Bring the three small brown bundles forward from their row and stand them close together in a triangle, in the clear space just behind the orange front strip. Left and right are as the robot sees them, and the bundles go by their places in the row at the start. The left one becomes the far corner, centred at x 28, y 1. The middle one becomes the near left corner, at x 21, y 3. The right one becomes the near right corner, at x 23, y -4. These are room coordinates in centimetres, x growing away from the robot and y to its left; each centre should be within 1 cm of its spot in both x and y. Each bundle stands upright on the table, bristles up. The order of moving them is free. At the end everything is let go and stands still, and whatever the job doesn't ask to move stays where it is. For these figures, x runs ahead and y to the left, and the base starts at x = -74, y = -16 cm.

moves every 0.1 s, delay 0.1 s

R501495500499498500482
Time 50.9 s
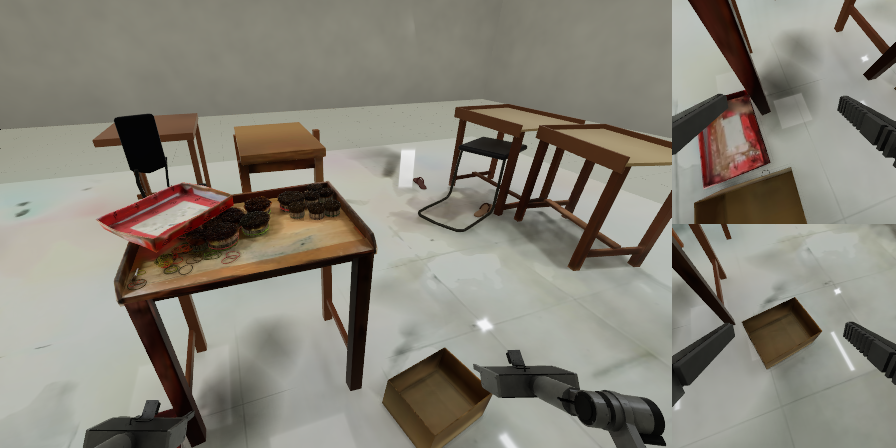C530 R599680380501568574600498500092e603640253 L398699361498571571600502501092e396643235 E500530

R502491501498497499482 L498501500
R505480501497494498491 L498501500
R507471501495491498500
R511460502493487498500
R513452502492485498500
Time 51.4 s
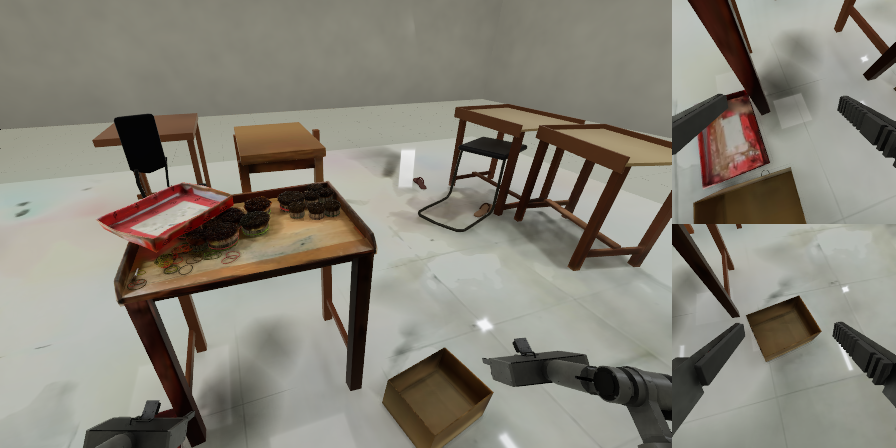C530 R600671379494573568599496513075e609636260 L398699361498571571600502501092e396643235 E500530

R515445503492484497500
R515442503491483496500
R515440503491482497500
R516440503490482497500
R516443503491484497500
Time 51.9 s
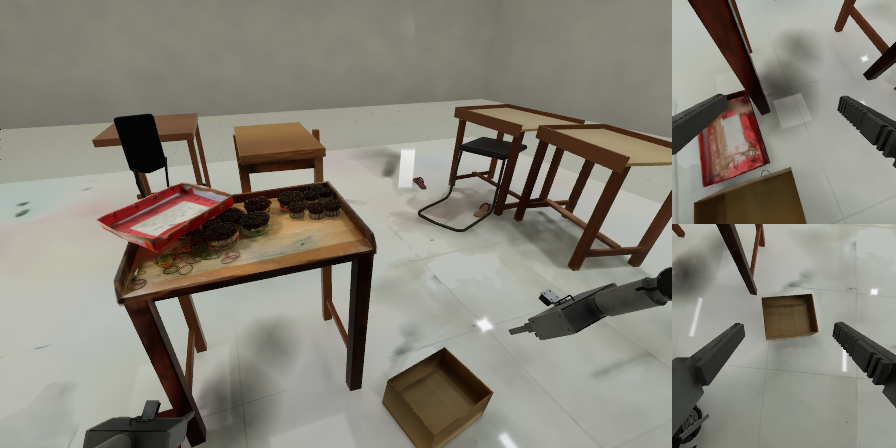C530 R608642380479584550589496545075e623618284 L398699361498571571600502501092e396642235 E500530

R514445503492485497500
R511456502493487498500
R509462503494490498500
R507476502496494498500
R500484501497496500500 L500498500
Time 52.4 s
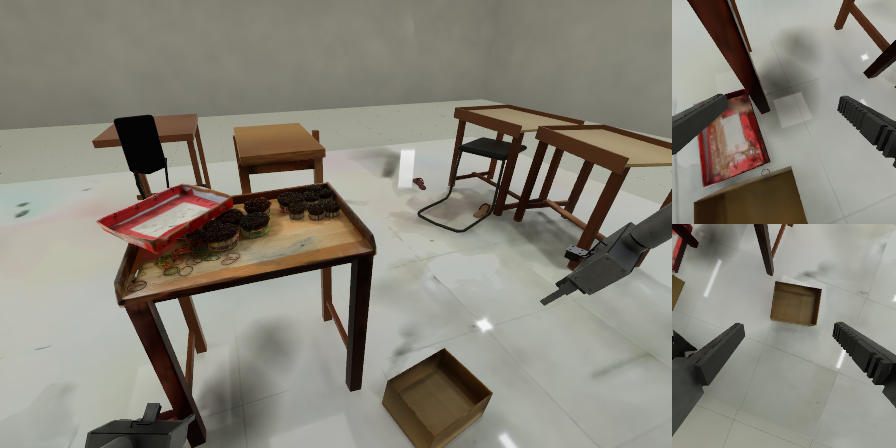C530 R615620381473590533575499566075e624594302 L398701360498571570600503500092e396642235 E500530

R501492500 L500498500
R500497500 L500497500
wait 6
B504497505
B509495510
B513492515
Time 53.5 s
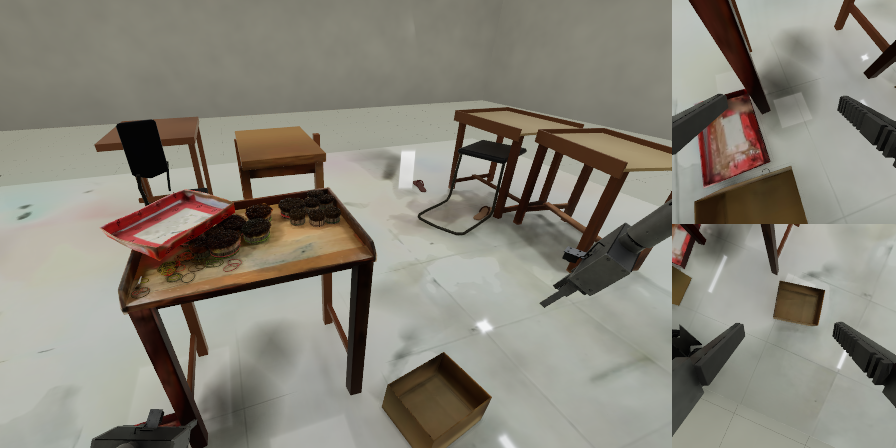C529 R617625385472591530573500569075e624595309 L400709364497571570600503501092e400645238 E500530

B516491517
B517490519
B517490519
B517490519
B516490519
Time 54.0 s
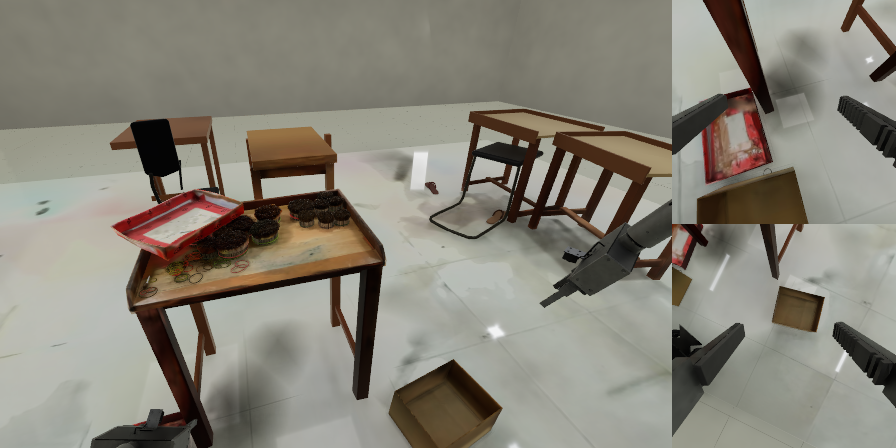C529 R619621387472591530573500568075e626592310 L402705366497571570600503501092e402641240 E500530

B516490519
B516491519
B516491519
B517491519
B517490519
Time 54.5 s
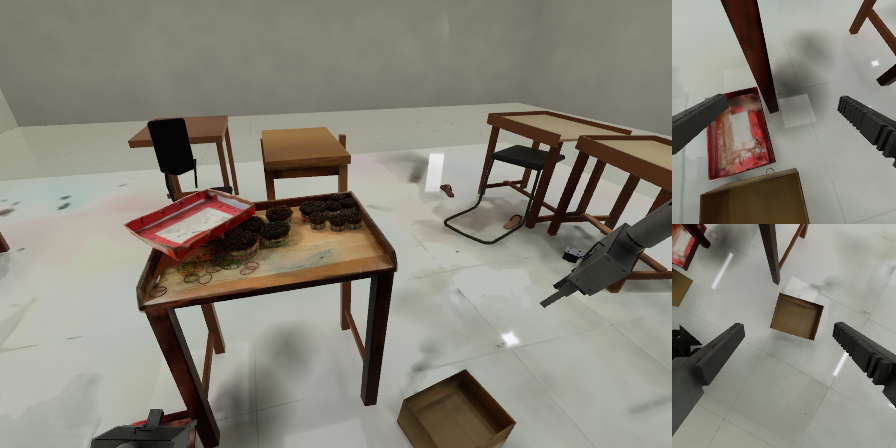C530 R616619382471591530573500569075e624590305 L400704360497571570600503501092e400639234 E500530

B517490520
B516490520
B516490520
B516490519
B516490519
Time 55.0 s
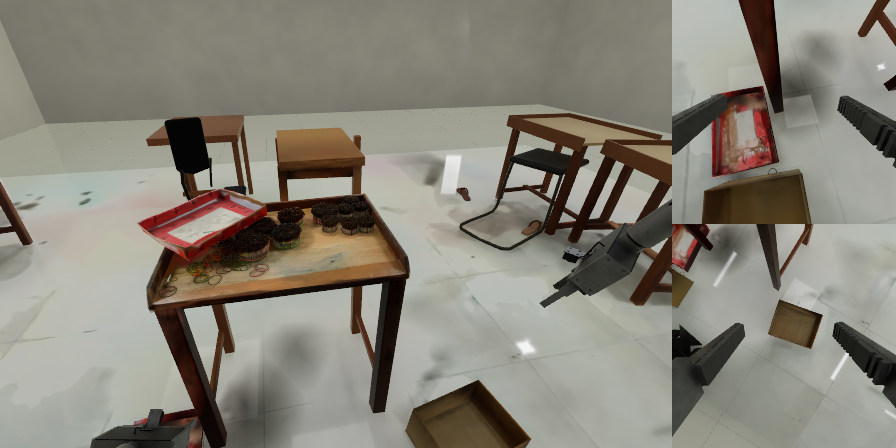C530 R615618387472591530573500568075e621589311 L399703368498571570600503500092e397638242 E500530

B517490519
B517490519
B517490519
B516490519
B516490519
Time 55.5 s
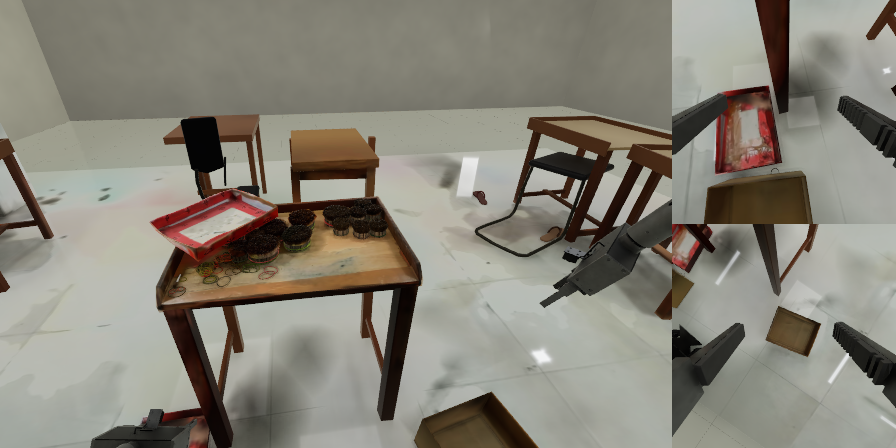C529 R618617387471591530572500569075e625588310 L402702364497571570600503502092e402637238 E500530

B516490519
B516490519
B517490520
B516490520
B516490520
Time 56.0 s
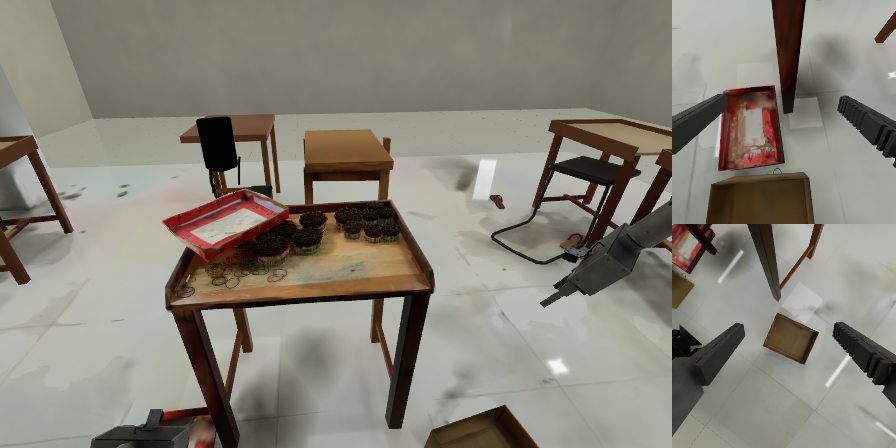C530 R612619384472591530573500568075e619590307 L396704364498571570600503500092e394639238 E500530

B516490519
B516490519
B517490519
B517490519
B517490519
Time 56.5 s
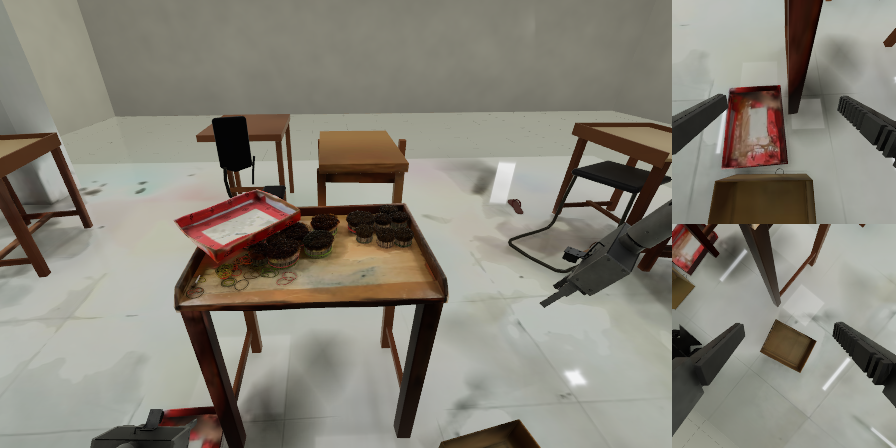C529 R618622384472591530573500568075e625593307 L401707362497571570600503501092e401642237 E500530

B516490519
B516490519
B516490519
B516490519
B516490519
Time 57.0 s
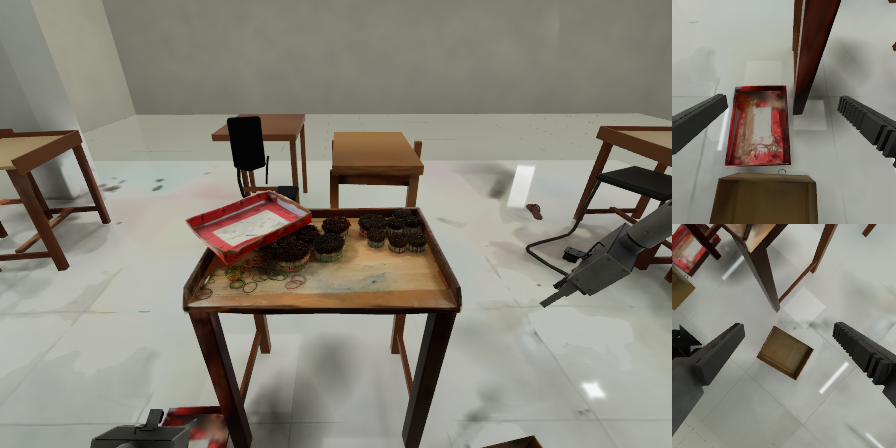C530 R614616382472591531574500567075e620587305 L398701364498571570600503500092e396637238 E500530

B516490520
B516490520
B516490520
B516490519
B516490519
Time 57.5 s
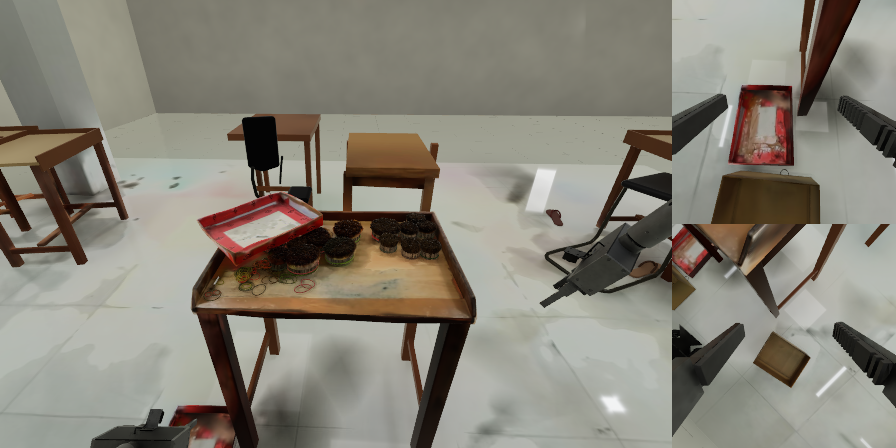C530 R614621382472591530574500568075e621592305 L398706363498571570600503500092e396641237 E500530

B516490519
B516490519
B517490519
B517490519
B517490519
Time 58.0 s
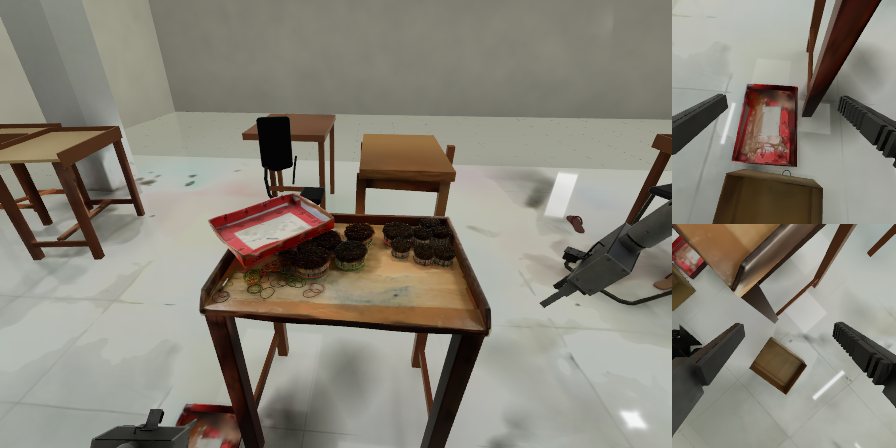C529 R616619383472591530573500568075e623589306 L400703363498571570600503500092e398639238 E500530

B516490519
B516490520
B516490520
B516490520
B516490519
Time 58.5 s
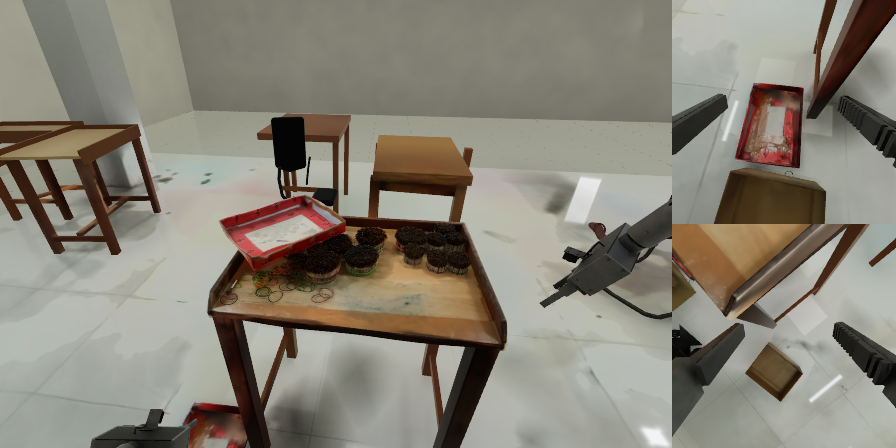C530 R616620384472591530574500568075e622591307 L400705364498571570600503500092e398641239 E500530

B516490519
B516490519
B516490519
B516490519
B516490519
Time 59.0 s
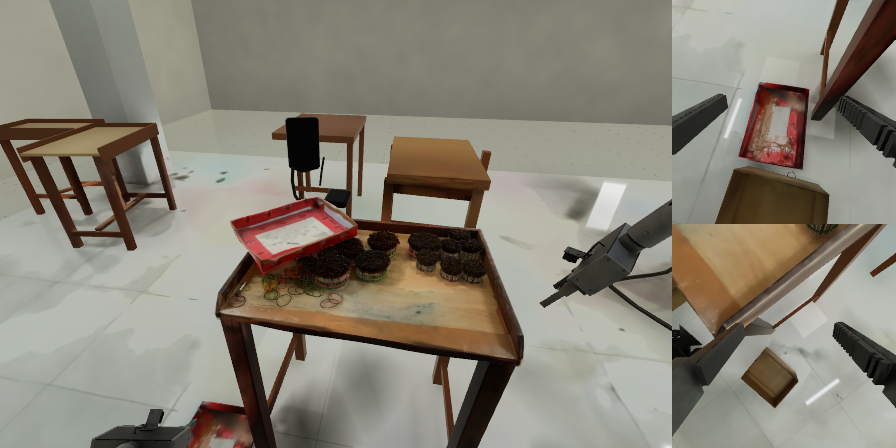C530 R615620382472591530573500568075e622591306 L399705362498571570600503500092e397641237 E500530

B516490519
B516490519
B516489519
B516489519
B516490520
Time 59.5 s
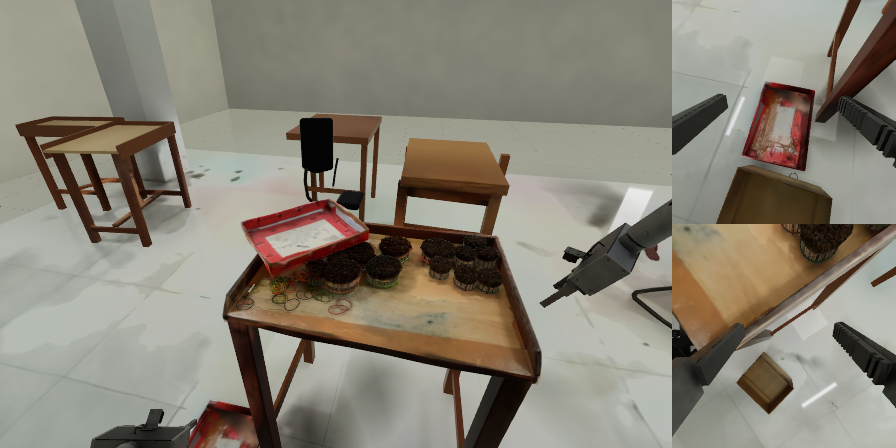C529 R616620383472591530573500568075e623591306 L400705362498571570600503500092e399640237 E500530

B516490520
B516490519
B516490519
B516490519
B516490519
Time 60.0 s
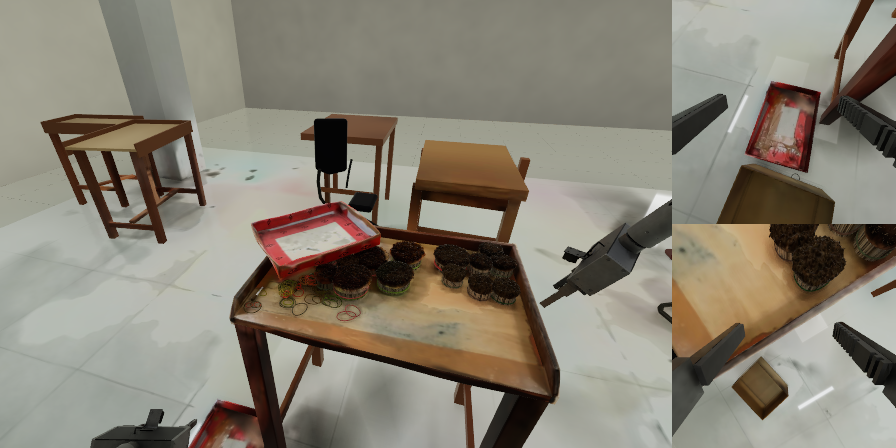C530 R616620386472591530573500568075e624591309 L400705364497571570600503501092e400640239 E500530

B516491519
B516491520
B517491520
B517491519
B517491519
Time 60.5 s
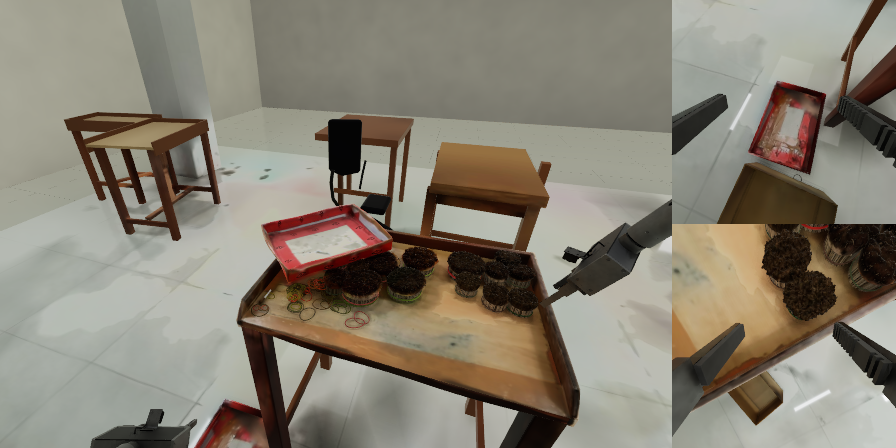C529 R620619383471591530572500569075e628590307 L404704360497571570600503502092e404639234 E500530

B517491519
B516491519
B516491519
B516491519
B512493514
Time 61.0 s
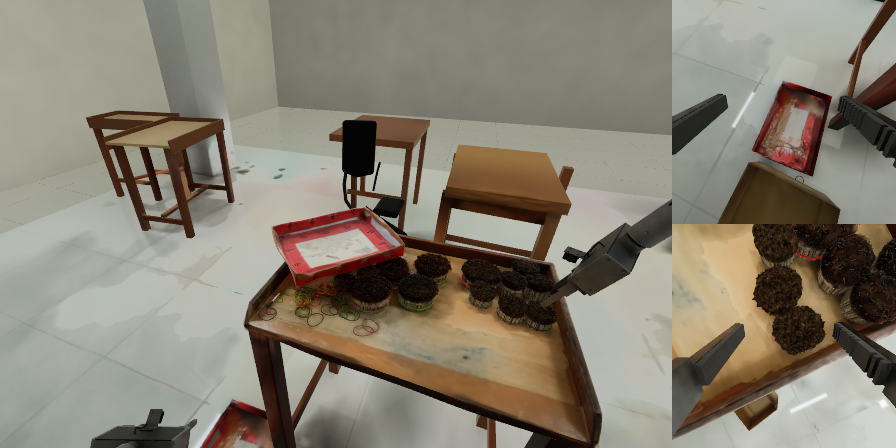C530 R616621384472591530573500569075e623592307 L400706362497571570600503501092e399641237 E500530

B508496509
hold
hold
hold
hold
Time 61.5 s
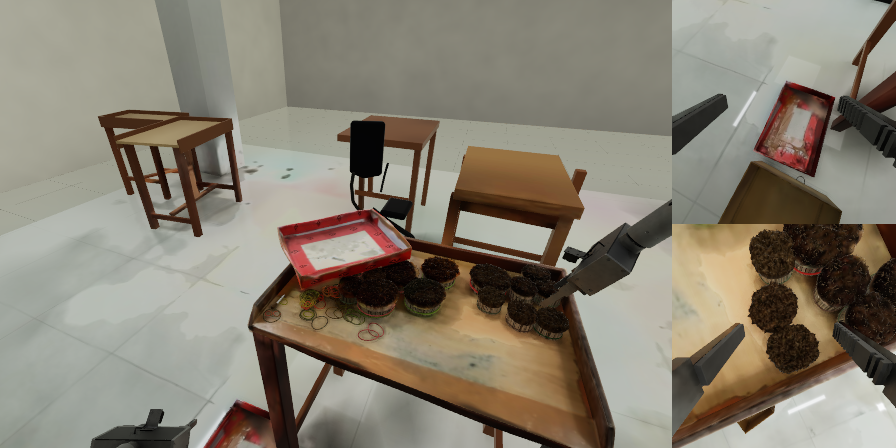C530 R612623382472591531574500567075e617594305 L395708365499571570600503499092e392643240 E500530

hold
R504504497
R509507494500501499500
R509515494
R508521495500501500500
R504526497
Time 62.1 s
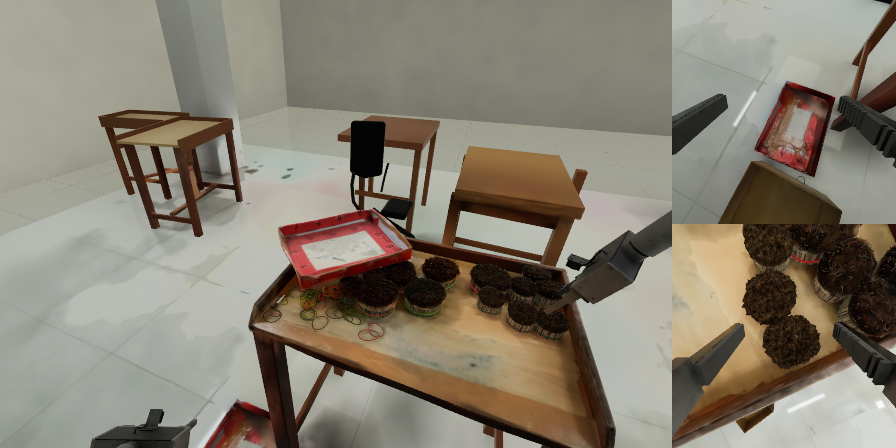C530 R614628380473591531575500566075e618598303 L395708365499571570600503499092e392643240 E500530

R501528499
R500526499
R500524499
R500517499500500500460
R500511500500500500460
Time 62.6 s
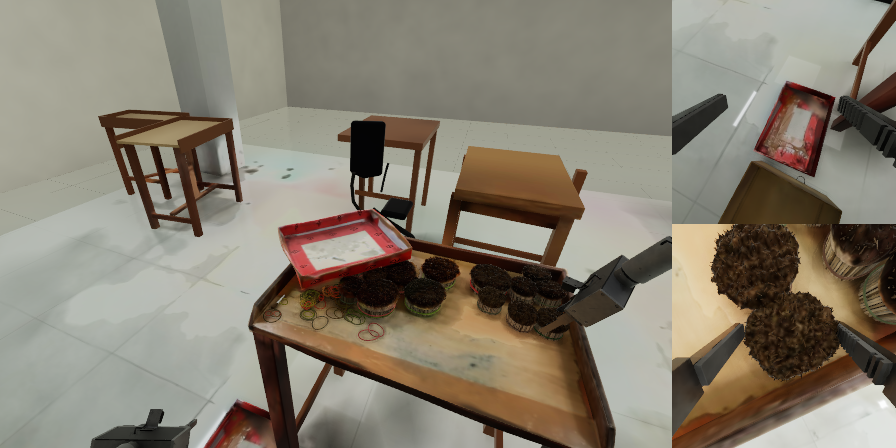C530 R616641380474591531576500565070e619605299 L395708365499571570600503499092e392643240 E500530

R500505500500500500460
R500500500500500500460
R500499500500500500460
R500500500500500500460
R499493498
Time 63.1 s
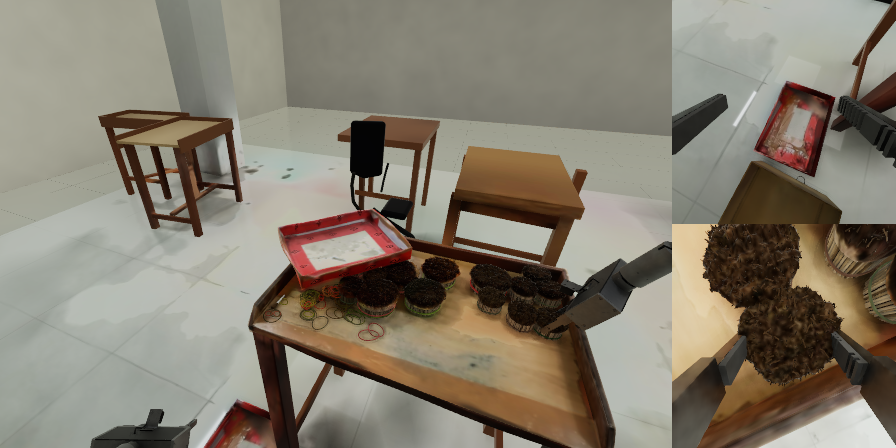C530 R616643380473591532576500565055e618606298 L395708365499571570600503499092e392643240 E500530

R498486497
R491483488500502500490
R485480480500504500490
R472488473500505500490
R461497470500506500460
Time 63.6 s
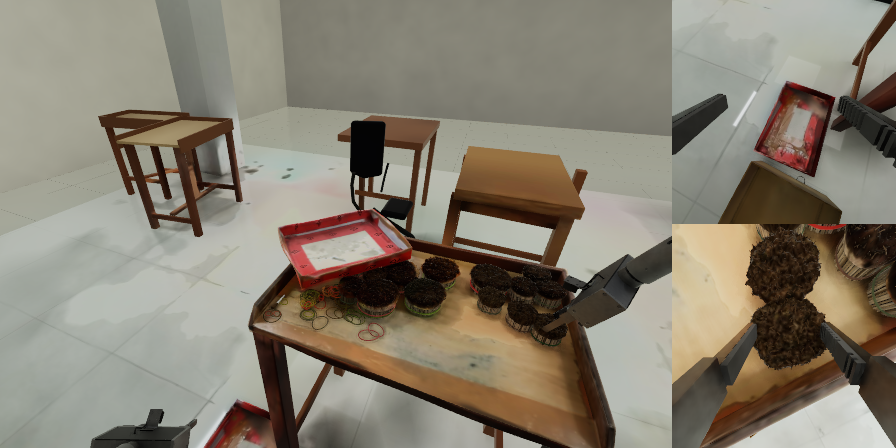C530 R611636374475591532579500562049e616608297 L395708365499571570600503499092e392643240 E500530

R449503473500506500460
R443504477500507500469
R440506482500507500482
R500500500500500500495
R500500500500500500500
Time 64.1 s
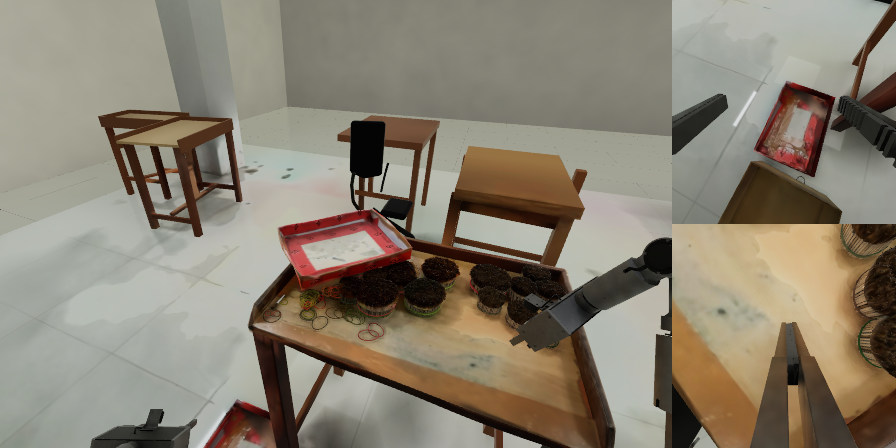C530 R586637363478591534585500553000e602620293 L395708365499571570600503499092e392643240 E500530

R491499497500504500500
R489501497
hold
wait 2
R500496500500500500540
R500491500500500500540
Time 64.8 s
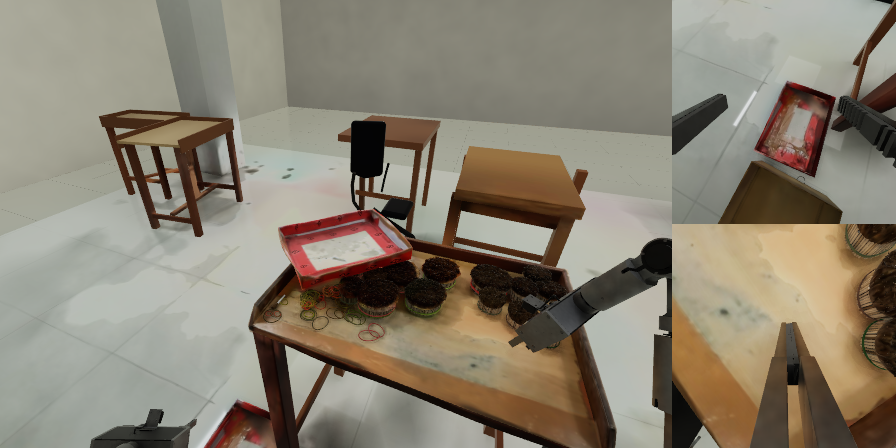C530 R585637363479591535586500552004e602619293 L395708365499571570600503499092e392643240 E500530

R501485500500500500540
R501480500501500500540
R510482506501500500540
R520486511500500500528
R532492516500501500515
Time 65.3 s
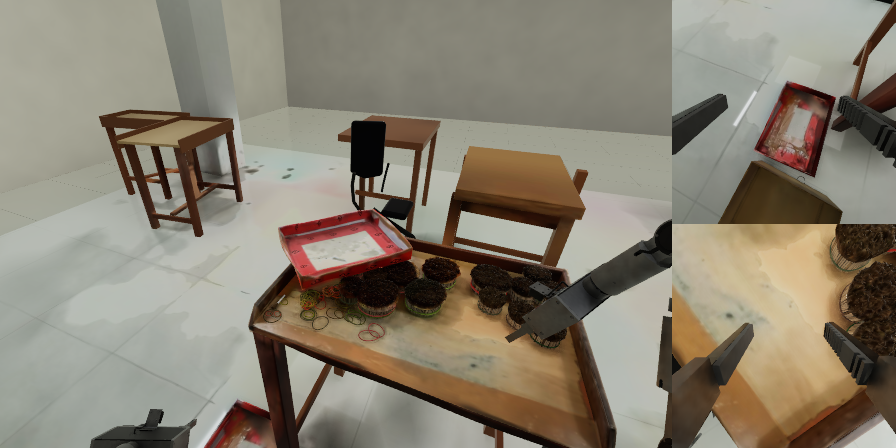C530 R588629364479591535586500552066e604615297 L395708365499571570600503499092e392643240 E500530

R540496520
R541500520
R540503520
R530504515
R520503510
